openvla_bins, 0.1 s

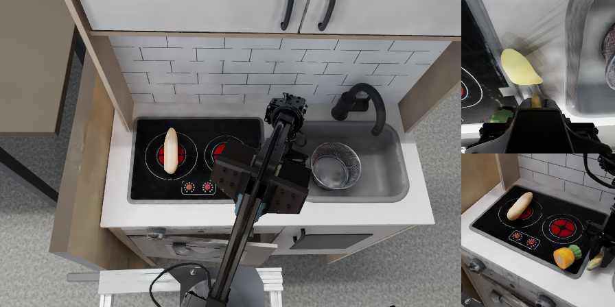R 93 41 745, -10 78 62, 99 14 -1, 18. Camera 774, 4 -40 -92

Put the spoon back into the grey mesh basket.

134 123 124 137 132 130 23
